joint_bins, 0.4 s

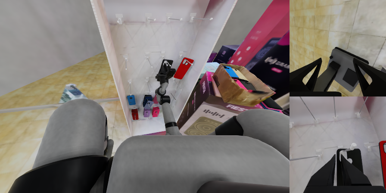R joints 14 -14 -15 -108 -9 -26 0, 604 -66 197, 79 1 61, 15 -98 -17, 15. L joints 0 16 12 4 91 0 19, -20 357 -422, -46 15 -87, 86 31 -40, 89. Torso joints 704. Base. Camera 64 60 446, 69 0 -72, 0 -100 0

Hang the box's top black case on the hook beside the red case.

132 145 124 117 132 127 136 41 128 128 128 128 128 128 128 253 128 128 128 128
